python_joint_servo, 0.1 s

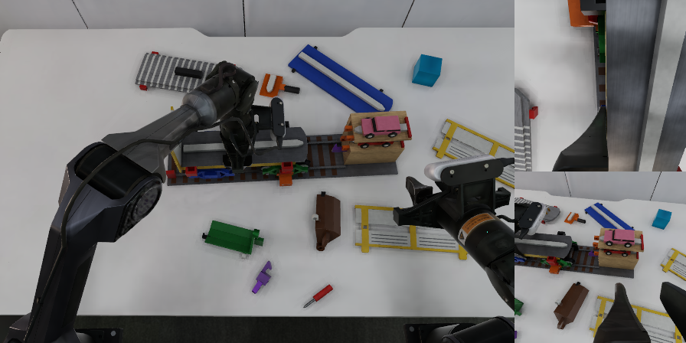R joints 17 45 -21 -22 21 24, 241 -261 232, 75 14 -65, 17 -98 0, 40. L joints -35 137 -108 2 66 53, 388 44 66, 0 2 -100, -100 -3 0, 80. Camera 11 5 845, 38 0 -92, -2 -100 -1
right.servo_j([0.295, 0.787, -0.369, -0.379, 0.363, 0.416])
right.gripper.move(0.040)
left.servo_j([-0.608, 2.395, -1.884, 0.027, 1.145, 0.926])
left.gripper.move(0.080)

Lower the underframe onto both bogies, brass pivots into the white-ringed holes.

left.servo_j([-0.586, 2.370, -1.829, 0.025, 1.116, 0.946])
left.gripper.move(0.039)
